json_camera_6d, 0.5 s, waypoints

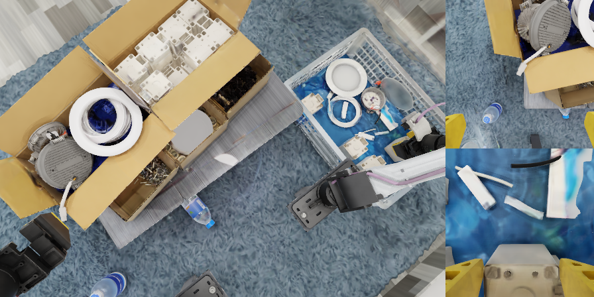R 593 -25 937, -22 -12 97, 81 -57 12, 60. L -298 145 417, -29 -19 94, 80 -59 13, 94. Camera 996, 0 -18 -98
{"right": {"position": [0.593, -0.025, 0.937], "rotation": [-0.538, -0.813, -0.222, 0.814, -0.570, 0.115], "gripper": 0.060}, "left": {"position": [-0.298, 0.145, 0.417], "rotation": [-0.527, -0.785, -0.326, 0.798, -0.589, 0.128], "gripper": 0.094}}

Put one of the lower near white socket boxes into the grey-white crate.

{"right": {"position": [0.593, -0.025, 0.937], "rotation": [-0.539, -0.812, -0.223, 0.813, -0.571, 0.115], "gripper": 0.079}, "left": {"position": [-0.298, 0.145, 0.417], "rotation": [-0.527, -0.785, -0.327, 0.798, -0.589, 0.128], "gripper": 0.094}}
